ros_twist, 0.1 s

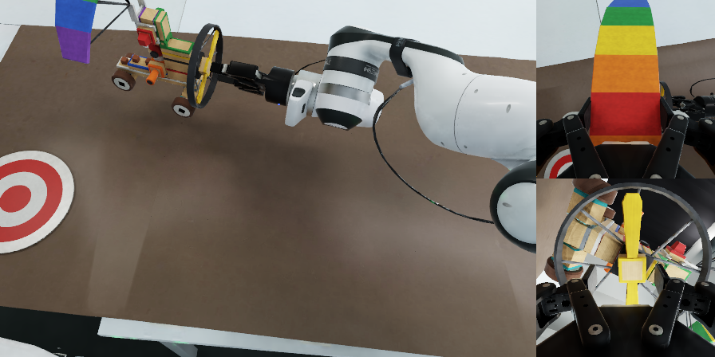R 624 185 183, 18 98 2, -45 6 89, 64. L 654 325 467, 50 -9 -86, -18 -98 1, 75. Camera -7 8 859, 49 6 -87, 10 -99 -1

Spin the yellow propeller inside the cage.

right_twist: {linear: {x: 0.001, y: 0.001, z: -0.004}, angular: {x: -0.35, y: -1.99, z: -0.05}}
right_gripper: {position: 0.064}
left_twist: {linear: {x: 0.000, y: 0.000, z: 0.000}, angular: {x: 0.00, y: 0.00, z: 0.00}}
left_gripper: {position: 0.034}
